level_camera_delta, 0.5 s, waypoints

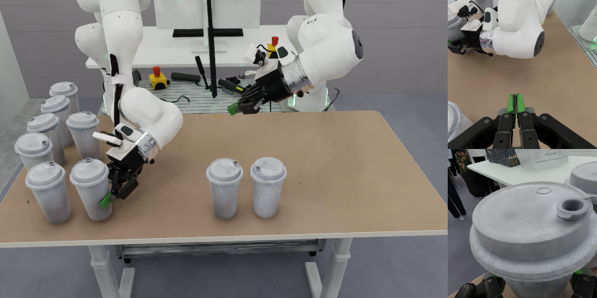R -333 662 706, -55 27 -79, -82 0 57, 69. L 22 505 878, -81 57 14, 18 1 98, 0. Camera 729, 0 58 81, 100 0 0

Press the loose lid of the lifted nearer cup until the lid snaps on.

R501504500499500500461 L500500500500500500501
